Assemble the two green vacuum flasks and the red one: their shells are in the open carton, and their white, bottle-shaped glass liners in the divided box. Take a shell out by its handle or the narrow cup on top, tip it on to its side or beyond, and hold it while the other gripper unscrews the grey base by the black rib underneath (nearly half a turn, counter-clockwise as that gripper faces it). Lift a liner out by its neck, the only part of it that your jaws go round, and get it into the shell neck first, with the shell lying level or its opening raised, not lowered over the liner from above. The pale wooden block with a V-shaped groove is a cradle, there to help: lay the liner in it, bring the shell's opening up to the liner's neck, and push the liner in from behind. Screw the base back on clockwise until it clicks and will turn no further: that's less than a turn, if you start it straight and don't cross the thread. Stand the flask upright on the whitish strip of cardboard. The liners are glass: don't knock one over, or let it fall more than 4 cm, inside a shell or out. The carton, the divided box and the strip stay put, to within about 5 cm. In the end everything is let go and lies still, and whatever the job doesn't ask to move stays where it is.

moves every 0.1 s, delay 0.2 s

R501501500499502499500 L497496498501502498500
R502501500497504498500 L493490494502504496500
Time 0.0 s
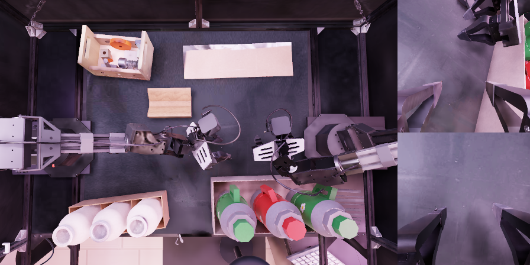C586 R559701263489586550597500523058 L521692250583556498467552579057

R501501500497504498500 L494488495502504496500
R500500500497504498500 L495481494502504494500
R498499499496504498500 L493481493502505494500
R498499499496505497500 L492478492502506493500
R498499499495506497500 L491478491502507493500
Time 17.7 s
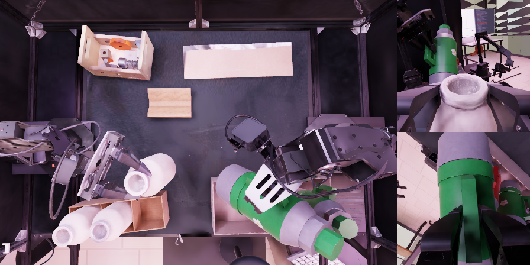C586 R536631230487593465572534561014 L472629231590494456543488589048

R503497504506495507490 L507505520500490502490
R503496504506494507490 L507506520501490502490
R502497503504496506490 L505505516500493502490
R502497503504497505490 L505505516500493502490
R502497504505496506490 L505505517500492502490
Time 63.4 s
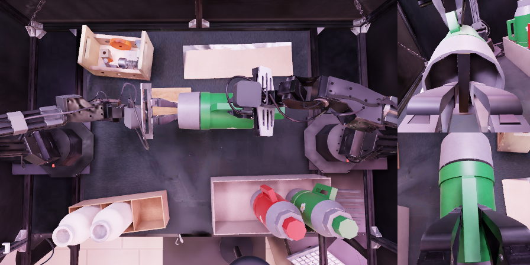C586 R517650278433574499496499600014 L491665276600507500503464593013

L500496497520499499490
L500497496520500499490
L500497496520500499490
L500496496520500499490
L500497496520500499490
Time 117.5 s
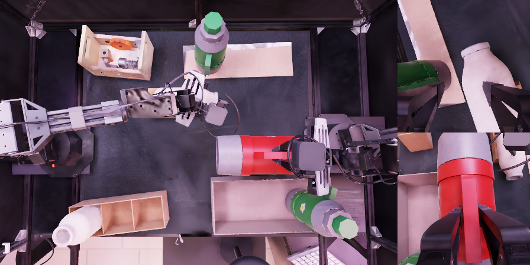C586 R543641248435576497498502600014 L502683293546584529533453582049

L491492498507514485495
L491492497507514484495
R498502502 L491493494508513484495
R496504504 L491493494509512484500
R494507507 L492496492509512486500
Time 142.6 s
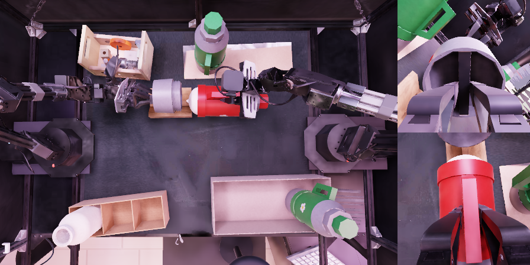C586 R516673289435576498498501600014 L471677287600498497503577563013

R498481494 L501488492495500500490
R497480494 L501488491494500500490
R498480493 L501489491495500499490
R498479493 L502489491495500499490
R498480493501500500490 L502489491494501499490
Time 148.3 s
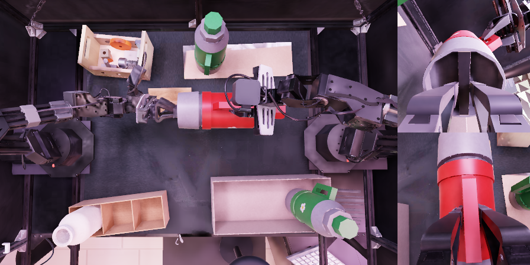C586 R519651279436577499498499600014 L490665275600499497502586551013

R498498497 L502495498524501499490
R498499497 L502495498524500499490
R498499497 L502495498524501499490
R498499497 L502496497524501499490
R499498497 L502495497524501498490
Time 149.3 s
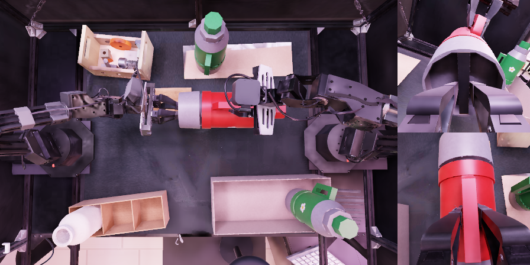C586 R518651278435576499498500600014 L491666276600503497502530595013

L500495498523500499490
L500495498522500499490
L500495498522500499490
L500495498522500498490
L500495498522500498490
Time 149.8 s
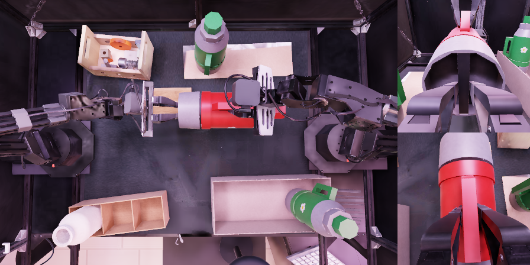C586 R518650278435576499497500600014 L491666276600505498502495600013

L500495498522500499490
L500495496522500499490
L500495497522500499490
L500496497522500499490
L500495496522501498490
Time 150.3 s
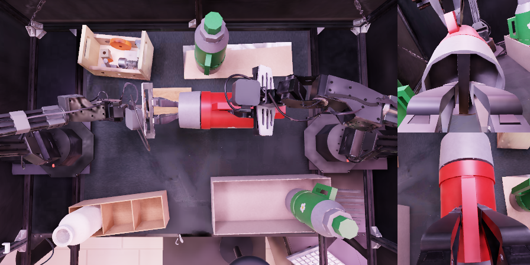C586 R518650278435576499498500600014 L492665277600506500502456590013

L500495496522501498490
L500494496521501498490
L500494496521501498490
L500495495521500499490
L500496495521500499490
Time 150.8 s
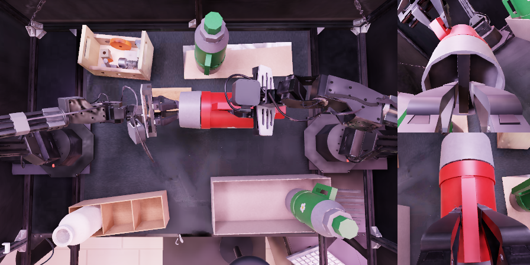C586 R518650278435576499498500600014 L492665277600506502503427568013

L500495495522501499490
L500495495522501499490
L500495495522501498490
L500495494522501498490
L500495494521501498490
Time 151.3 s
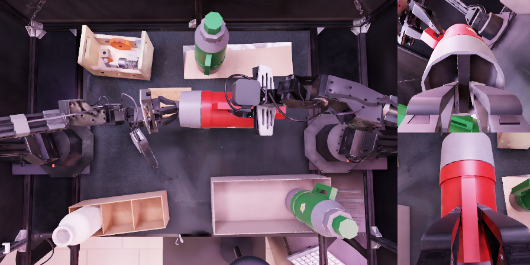C586 R518650278435576499498500600014 L492664278600506505504409541013

R501502499 L500496494521501499490
L500496494521502499490
L500497493522502499490
L500498493522502499490
L501498493522501499490
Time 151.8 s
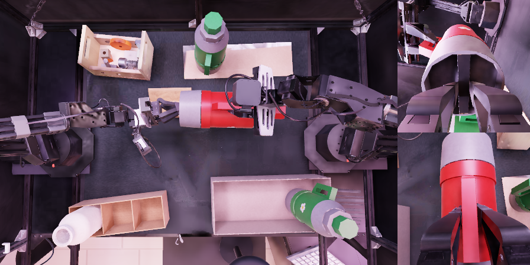C586 R518650278434575499498500600014 L492663278600504506504400503013

R500503499 L500499493522501499490
L500499494521501499490
R500502500 L500500500500500500490
R500502499 L500500500500500500490
hold
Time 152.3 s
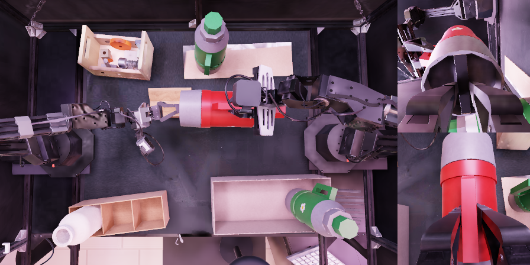C586 R518650278435576499497499600014 L492663278600503508505402481014

hold
hold
hold
L500499500501500500514
L500499499501500500514
L500498500501500499511
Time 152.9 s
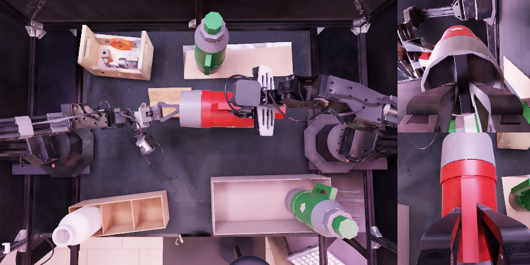C586 R518650278435576499497499600014 L492664278600504508505402480015

L501497498
L500497499
L500497499
L500496499
R502501500 L497496499
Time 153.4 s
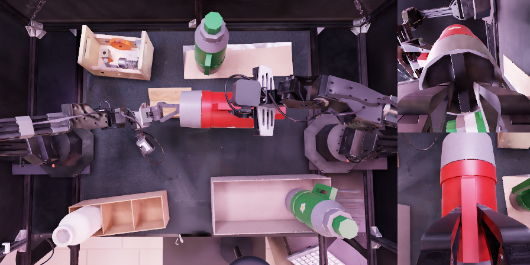C586 R518650278435576499498500600014 L492664278600504508506402479025

R504501500 L494496498
R508500501 L489495497498501498500
R513501501 L484497496497501499500
R514501502 L483498497497501500500
R515500504502500499490 L483497497496501499500
R515502506503500498490 L483497495495502498500
R516502507503500498490 L483496493494503498500
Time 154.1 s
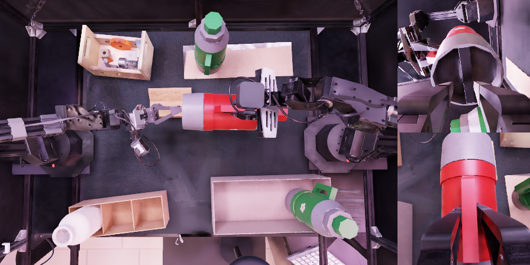C586 R521650276435576497496500600014 L487661275600501505502402481026

R516503507503500497490 L483496493493503498500
R514502507502500498490 L486498495495502499500
R514503507502500498490 L487498495494503499500
R514504508503500498490 L487497493493503498500
R514504508503500497490 L486495491492504498500
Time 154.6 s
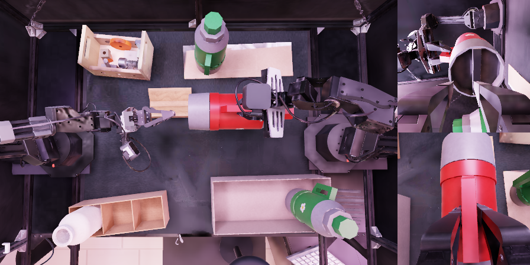C586 R524651277436577498495498600014 L483658271600498500498401488026

R514504507503500497490 L485496490492504498500
R515504507503500497490 L485497491493504498500
R514504507503500497490 L487498492493504499500
R514504508503500497490 L487498492493504499506
R514505509504500497490 L486499491493504499506
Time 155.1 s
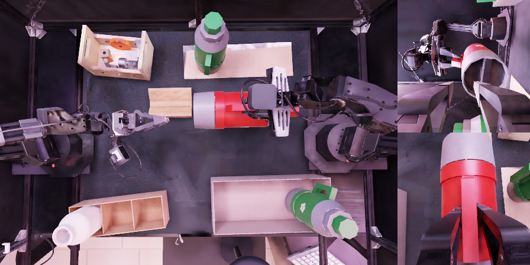C586 R528651278438578499493495600014 L478655266599493493492400497027

R514505508504500497490 L486499490492504499500
R514505508503500497490 L486499490492505500500
R514505508503500497490 L486499491492505500500
R513505508503500497490 L487500493493504500500
R513505508503500497490 L488500493493504500500
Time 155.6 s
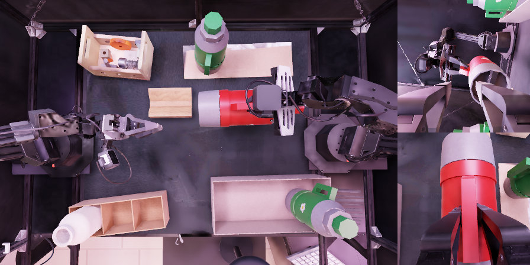C586 R531652279439580501491492599014 L473652261598488486489401507031

R514505508503499497490 L487501491493504500500
R514506508503499496490 L486500490492505500500
R514506509503500496490 L486500490492505500500
R514506508503500496490 L486501490492505501500
R513506507503500497490 L489502492493504501500
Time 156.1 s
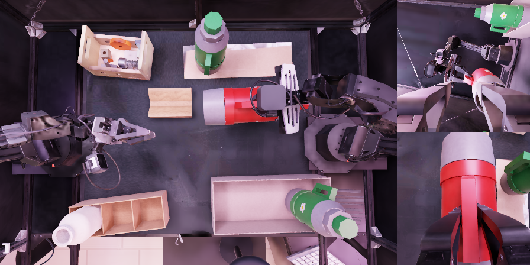C586 R534653281442581502489489599014 L469649256596484479487402516031

R513505508503500497490 L489503492493504502506
R513506509503500497490 L488502492493505502506
R513506509503500496490 L486503491493506502500
R514507509503500496490 L486503491493506501500
R514507508503500496490 L487503490492506502500
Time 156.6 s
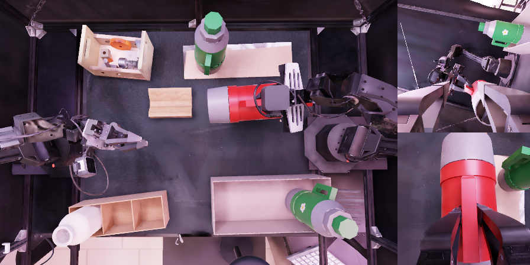C586 R536653282443582504487486598014 L465647252594482473488404524037

R512506508502500497490 L489503492493504502500
R512506508502500496490 L489504491493504503500
R512506508502500496490 L488505490493505503500
R513506508503500496490 L488505490493506503500
R513506509503500496490 L488504491493506503500
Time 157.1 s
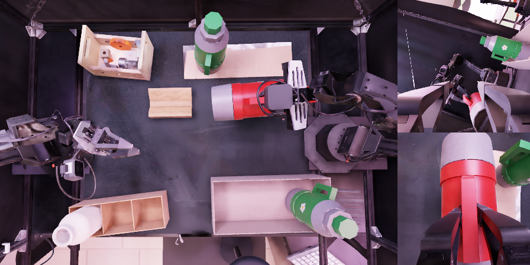C586 R539654284445583505485484598014 L459645246591478465490406533037

R513507510503500496490 L487504490493506503500
R512507509502500497490 L489505491493505504500
R512507508502500497490 L489505492494505504506
R512507508502500496490 L489506491494505504506
R512507508502500496490 L488506491494505504500
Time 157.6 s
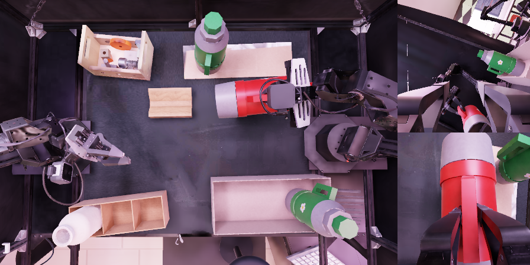C586 R542655286446584507483481597014 L455644242588477458494408539039

R513508509503500496490 L488505490494506505500
R513507509503500496490 L488505490494506505500
R512506508503500496490 L489506491494505504500
R512506509502500496490 L489507491494505505500
R512507509502500496490 L489507490495506506500
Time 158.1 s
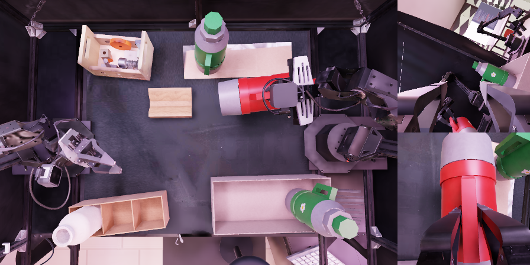C586 R544656288448585509481478596014 L450643236584476451500410544042

R513507509502500496490 L489507490495506506500
R512508509502500496490 L489507491495505505500
R512508508502500496490 L489506490495506505500
R512508509502500496490 L489507491495505506500
R511506507502500496490 L493506495496503505500
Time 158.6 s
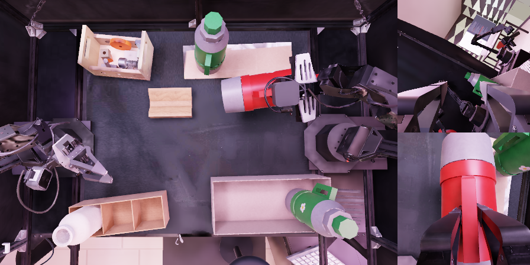C586 R546657290450586511479476595014 L444643230578477442509412547042

R511506507502500496490 L493507494497503505506
R511507508502500496490 L492507492497505506506
R511508509502500496490 L490507491496505507500
R512507510502500496490 L490507492496505507500
R512508510502500496490 L490507491497505507500
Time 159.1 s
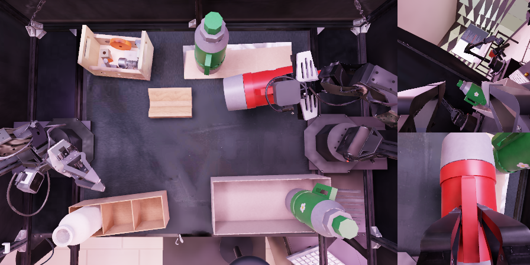C586 R547657292452587512477474594014 L439644225574480436517413547048

R512509509502500495490 L491507491497505507500
R513509509502500495490 L491507491497506508500
R512509510502500495490 L491507491498506508500
R513509511502500495490 L491506491498506508500
R513509511503500495490 L491505492498506508500
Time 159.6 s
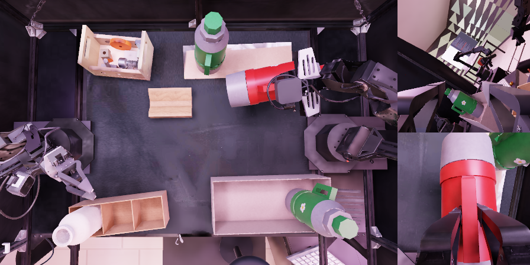C586 R549658295453587514475471592014 L435645220568484429528415545048

R512510510502500495490 L492504492498506508500
R512510512503499495490 L492503492498507509500
R512510515503499495490 L491503492498508510500
R513511517503499494490 L490504490497509512500
R512511513502500495490 L494503493497507509500
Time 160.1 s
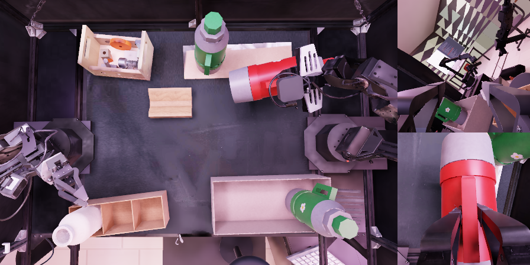C586 R551659298455588517471468590014 L430647215561491421542419542048

R511510513503500495490 L494503494497508510505
R512511515503499494490 L494503494496509512505
R512511516504499494490 L495503494495509514500
R514512518504499494490 L495504494495510515500
R513512519504499494490 L495504494495510515500
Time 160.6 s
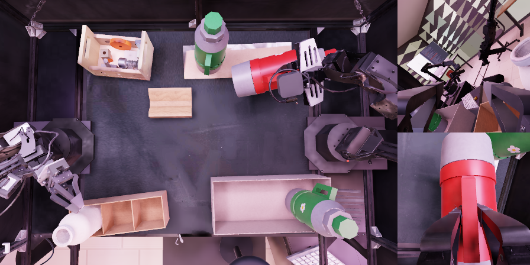C586 R553661303459589520468465588014 L426648211550496414558427537052

R512512518503499494490 L496504495495509514500
R512512518503499494490 L496503495495509514500
R512511518503499494490 L496503495496509515500
R512510518503499494490 L497503496496509515500
R511509519504500494490 L497504496497510515500
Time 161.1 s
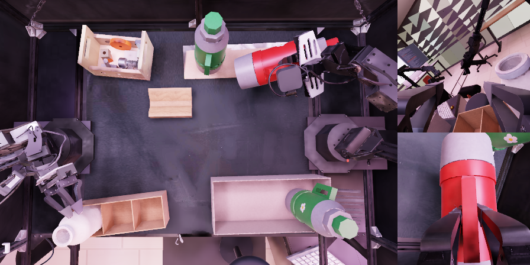C586 R555664311462589524462461584014 L422650207535500406576442529052

R510509519504499494490 L496503496496510515500
R509507520504499495490 L496503495497510514500
R509506520504499495490 L496503495497509514500
R509505522504499495490 L496504495497510515500
R508504521504499496490 L497504495498510514500
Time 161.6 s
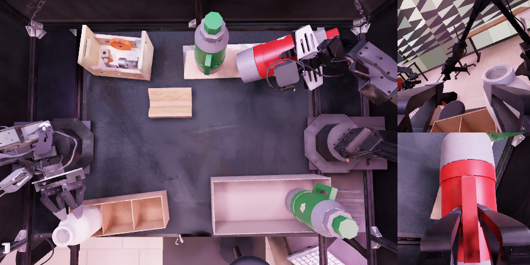C586 R557667317467590528458459581014 L420651204520502402589458517052

R508504520504499496490 L496504495498510514500
R508504519504499496490 L496503496499509513500
R507504518504499496490 L497503496499508512500
R507502516503500496490 L498503497500507510500
R507502515503500496490 L498503497500506509500
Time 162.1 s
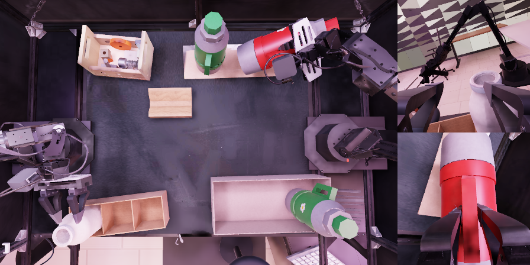C586 R557669323469590531454457578014 L418652202505502400596474504052

R507502514503500497490 L498503497500506509500
R507501514503500497490 L498503497500506508500
R507501513503500497490 L498502498500506508500
R508501513503500497490 L499502498500505507500
R507501512502500497490 L499502498500504507500
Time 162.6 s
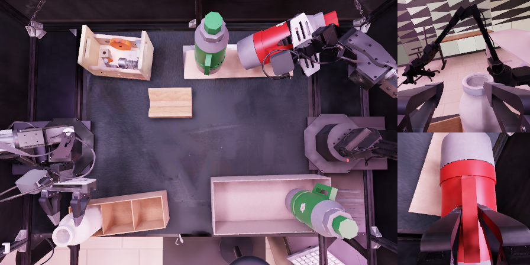C586 R557670327470590533452456576014 L416653200495502400598483494052

R508501510502500497490 L499502499500503506500
R507500509502500497490 L500502499500502505505
R507500509502500498490 L500502499500502505505
R508500510502500498490 L499502498500503505500
R507500509502500497490 L499502498500503505500
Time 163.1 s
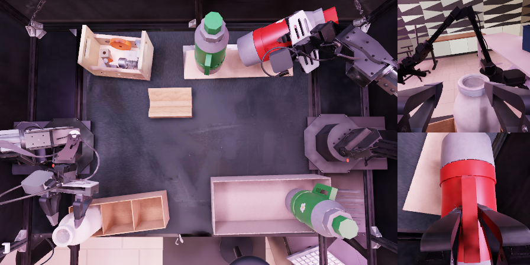C586 R557671329471589534451456575014 L416654200490502401599488490057

R507500509502501498490 L499502499500503505500
R507500509502500498490 L499501499500503505500
R507500509 L499501499500503505500
R507501509501501497490 L499502498500503505500
R507500509502501497490 L499502498500502505500
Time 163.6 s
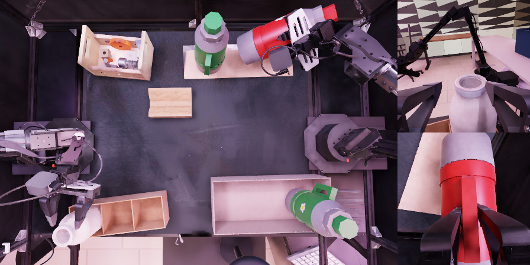C586 R557671331472589535450455574014 L415654199485502401599493485057

R507500509502501498490 L499502499500502505500
R507500508 L500501499500502505500
R508500509502500498490 L499502499500503505500
R507499508 L500501499500502503500
R507499506
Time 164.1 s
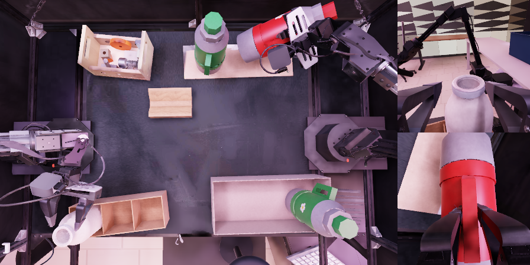C586 R557672333472589536449455573014 L414654198480501402598497480057

R507498505
R507498505
R507498505
R506498505
R506500503
R505500502
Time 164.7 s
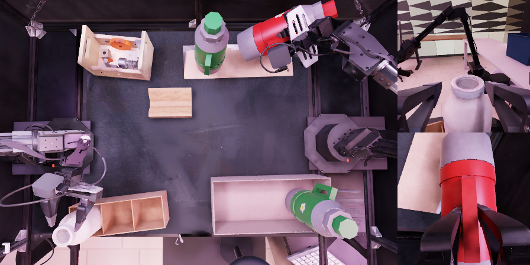C586 R557671333473589537449454573014 L414654198480501402598498480057

R502500500
hold
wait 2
R501503501499500500490
R502507503498501500490
R502513504496501500490
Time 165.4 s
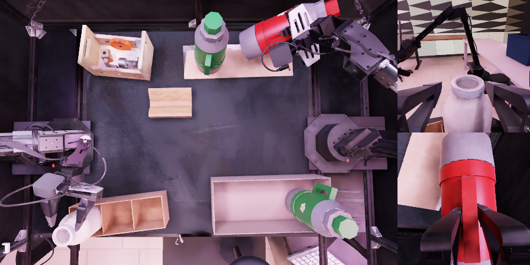C586 R559671334474589537448455573014 L414655198480501402598499480057

R501516504496501500490
R500512503
R494509500499500497490
R490507498501499493490
R485504496502498490490
